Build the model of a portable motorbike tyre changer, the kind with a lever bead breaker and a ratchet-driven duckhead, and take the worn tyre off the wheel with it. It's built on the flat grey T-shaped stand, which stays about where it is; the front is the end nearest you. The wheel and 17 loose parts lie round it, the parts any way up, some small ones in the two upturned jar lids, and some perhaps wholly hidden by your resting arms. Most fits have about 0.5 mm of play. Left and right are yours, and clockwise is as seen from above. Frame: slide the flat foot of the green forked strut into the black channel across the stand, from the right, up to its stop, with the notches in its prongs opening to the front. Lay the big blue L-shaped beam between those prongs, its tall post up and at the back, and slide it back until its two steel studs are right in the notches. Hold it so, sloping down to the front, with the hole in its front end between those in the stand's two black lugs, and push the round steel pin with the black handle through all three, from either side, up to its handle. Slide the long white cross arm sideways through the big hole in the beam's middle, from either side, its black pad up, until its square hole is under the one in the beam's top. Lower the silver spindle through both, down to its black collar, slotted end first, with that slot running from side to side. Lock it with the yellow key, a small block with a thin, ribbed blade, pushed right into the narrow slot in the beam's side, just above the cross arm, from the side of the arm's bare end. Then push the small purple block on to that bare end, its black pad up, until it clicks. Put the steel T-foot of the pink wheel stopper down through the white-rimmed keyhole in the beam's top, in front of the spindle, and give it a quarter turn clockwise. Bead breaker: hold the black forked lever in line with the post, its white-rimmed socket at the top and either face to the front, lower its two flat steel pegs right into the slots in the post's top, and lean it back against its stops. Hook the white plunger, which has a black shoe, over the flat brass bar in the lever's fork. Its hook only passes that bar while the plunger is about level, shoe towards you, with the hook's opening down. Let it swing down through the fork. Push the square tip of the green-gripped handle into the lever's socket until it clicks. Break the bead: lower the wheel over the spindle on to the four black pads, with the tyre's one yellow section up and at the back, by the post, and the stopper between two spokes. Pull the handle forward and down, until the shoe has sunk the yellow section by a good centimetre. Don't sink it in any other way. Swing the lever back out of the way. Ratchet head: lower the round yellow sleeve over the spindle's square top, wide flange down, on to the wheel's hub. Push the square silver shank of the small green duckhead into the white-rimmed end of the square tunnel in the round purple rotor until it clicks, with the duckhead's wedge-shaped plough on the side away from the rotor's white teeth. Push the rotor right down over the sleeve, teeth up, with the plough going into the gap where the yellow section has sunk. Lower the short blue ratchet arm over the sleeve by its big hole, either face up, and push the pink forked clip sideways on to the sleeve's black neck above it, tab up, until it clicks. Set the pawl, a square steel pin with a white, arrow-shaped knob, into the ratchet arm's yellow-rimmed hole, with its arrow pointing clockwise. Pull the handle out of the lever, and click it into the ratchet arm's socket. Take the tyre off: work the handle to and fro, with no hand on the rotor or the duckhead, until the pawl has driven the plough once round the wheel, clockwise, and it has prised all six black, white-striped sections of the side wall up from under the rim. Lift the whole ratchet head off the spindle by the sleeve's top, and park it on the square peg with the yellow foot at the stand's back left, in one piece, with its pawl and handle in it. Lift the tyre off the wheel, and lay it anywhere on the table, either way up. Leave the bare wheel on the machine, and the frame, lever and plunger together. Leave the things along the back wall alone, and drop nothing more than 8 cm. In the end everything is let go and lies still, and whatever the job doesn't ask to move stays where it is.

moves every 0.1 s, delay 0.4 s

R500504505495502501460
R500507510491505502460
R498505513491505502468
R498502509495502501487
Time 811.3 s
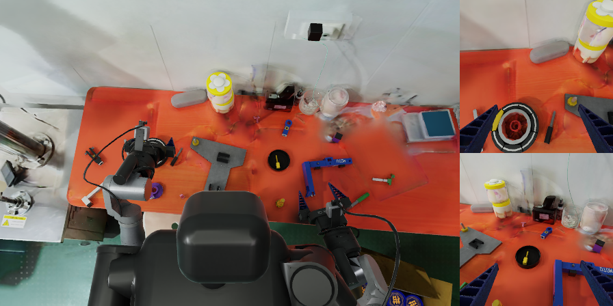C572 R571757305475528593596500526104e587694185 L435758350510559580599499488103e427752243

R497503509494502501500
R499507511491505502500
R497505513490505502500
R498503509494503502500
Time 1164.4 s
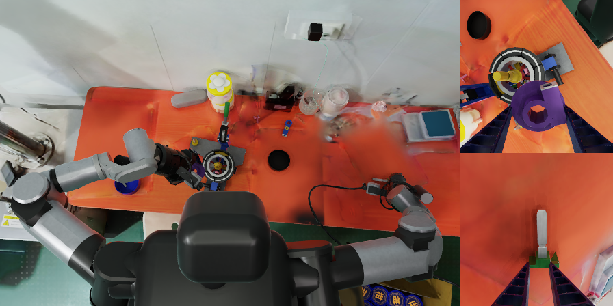C572 R663807320522586546506452587026e614696255 L472765319546589504443533425065e384691283

L523492502499492492490
L523493502499493491490
L529492506498488489490
L521494501498493492490
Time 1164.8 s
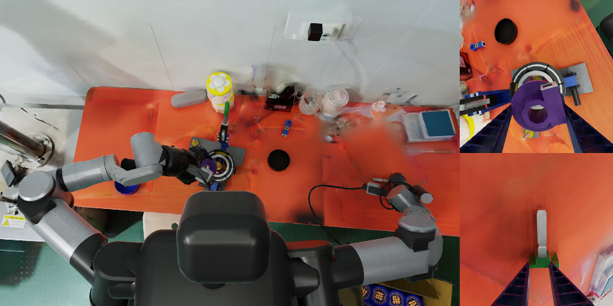C572 R663807320522586546506452587026e614696255 L483761321556582511460539417065e386694285

L521494501498494492490
L528493505497489488490
L534493504496488486490
L532495504495489486490
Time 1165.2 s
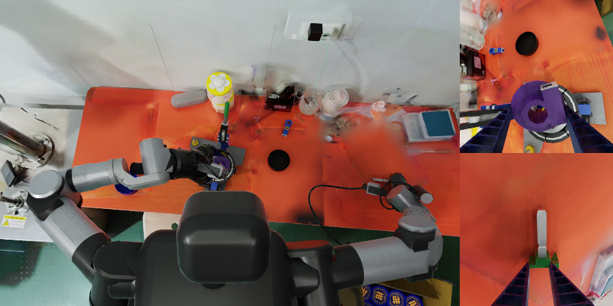C572 R663807320522586546506452587026e614696255 L494758323564575518477541412065e389700287

L531498505495489485490
L529501506495488485490
L528507504494489485490
L528511505493490485490
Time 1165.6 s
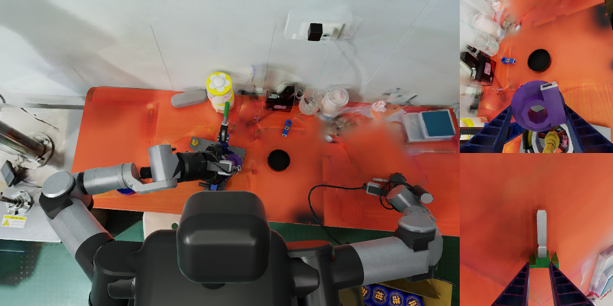C572 R663807320522586546506452587026e614696255 L506756325573564524497539408065e393709286

L525518506493489486490
L525521506493489485490
L521524504493491486490
L516523506494493488490
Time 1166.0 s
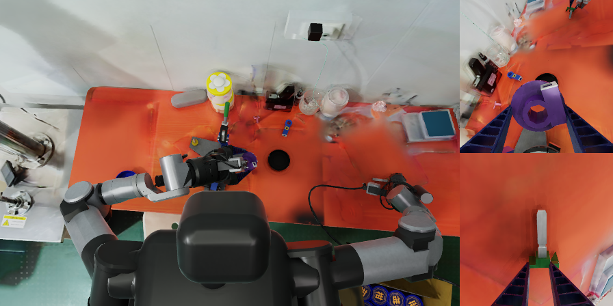C572 R663807320522586546506452587026e614696255 L519757326581549532519530407065e401724282

L512520505495494491490
L506512503497496496490
L505509503498497496490
L506508505498497495490
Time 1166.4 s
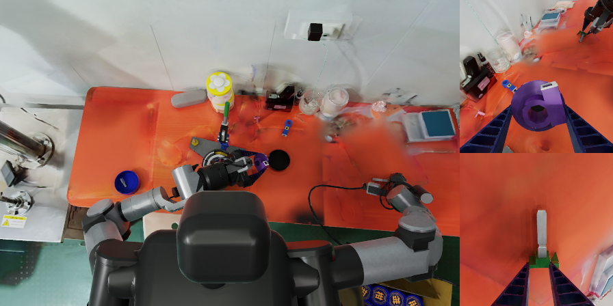C572 R663807320522586546506452587026e614696255 L529765328585535539536516408065e410739272

L506511503498497496490
L505509502498497497490
L503507502498497497490
L502505503499498497490
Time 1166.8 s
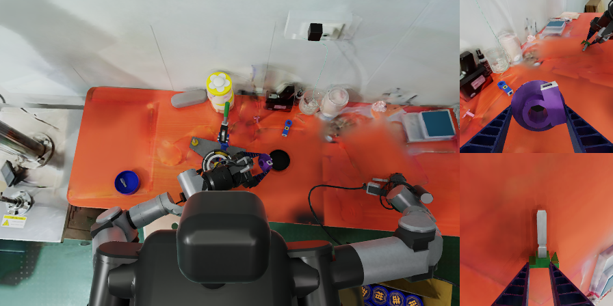C572 R663807320522586546506452587026e614696255 L533770329586529542542508410065e415744267

L502505503
L503505502499498498490
L503504502499498497490
L501504502
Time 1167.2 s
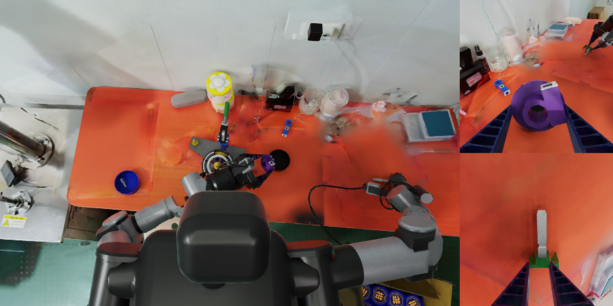C572 R663807320522586546506452587026e614696255 L535773330586526545545503411065e419746264

L499502501
hold
hold
hold
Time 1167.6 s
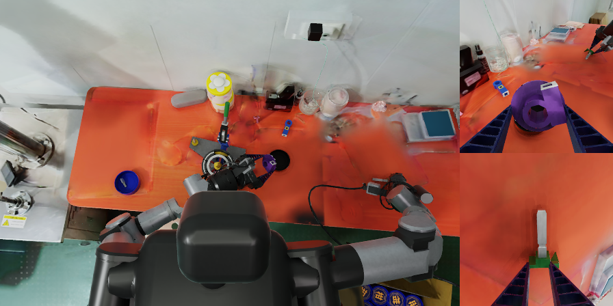C572 R663807320522586546506452587026e614696255 L537775330586523546547501412065e421747263

hold
R500486500
R500472500500499499490
R501457501504494497490
R497460499506490497490
R500468499505493497490
R499471501505493497490
